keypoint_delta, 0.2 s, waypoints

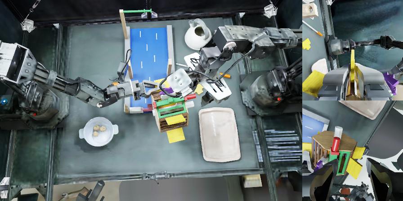R 130 638 222, -13 96 -27, 48 -17 -86, 46. L 31 762 302, 97 1 25, 4 -99 -12, 6. Camera 970, -1 95 32, 100 1 0

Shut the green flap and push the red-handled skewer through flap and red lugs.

R493498486491499523516513524 L502499497499506501499494500
